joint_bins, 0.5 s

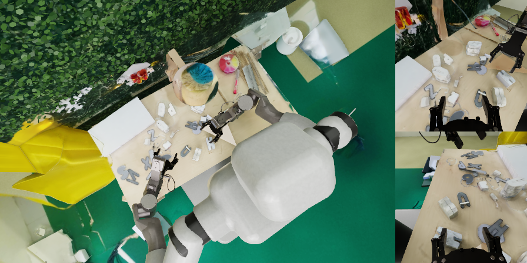R joints -7 20 -21 -79 -18 -12 63, 250 -20 71, -3 82 -58, 100 2 -2, 70. L joints 44 40 2 -110 -11 0 -29, 269 183 159, 53 -64 -55, -77 -64 0, 70. Camera 102 138 1341, 15 -10 -98, -56 -83 0

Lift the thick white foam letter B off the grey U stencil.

166 121 85 158 129 113 143 255 119 135 136 137 130 115 112 255
